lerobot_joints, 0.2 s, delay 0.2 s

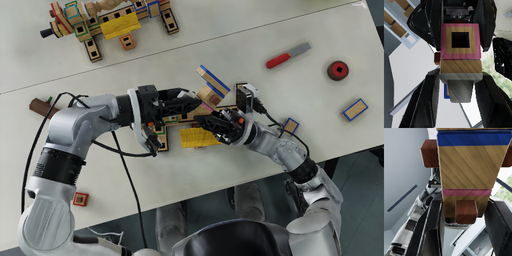R joints -22 -33 18 -22 105 20 24, 265 -2 255, 37 77 52, 66 18 -73, 31. L joints -127 64 -117 13 42 -41 51, 288 0 277, 2 -97 -24, 65 19 -73, 31. Camera 146 32 834, 16 -4 -99, -22 -98 0
{"right_j1.pos": -21.9, "right_j2.pos": -33.2, "right_j3.pos": 18.3, "right_j4.pos": -21.8, "right_j5.pos": 105.4, "right_j6.pos": 19.8, "right_j7.pos": 23.8, "right_grip.pos": 38, "left_j1.pos": -127.4, "left_j2.pos": 63.9, "left_j3.pos": -117.0, "left_j4.pos": 12.9, "left_j5.pos": 41.8, "left_j6.pos": -40.6, "left_j7.pos": 51.1, "left_grip.pos": 38}

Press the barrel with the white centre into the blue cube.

{"right_j1.pos": -21.4, "right_j2.pos": -32.8, "right_j3.pos": 18.4, "right_j4.pos": -22.1, "right_j5.pos": 104.8, "right_j6.pos": 19.2, "right_j7.pos": 23.8, "right_grip.pos": 61, "left_j1.pos": -127.4, "left_j2.pos": 63.9, "left_j3.pos": -117.0, "left_j4.pos": 12.9, "left_j5.pos": 41.8, "left_j6.pos": -40.6, "left_j7.pos": 50.9, "left_grip.pos": 0}
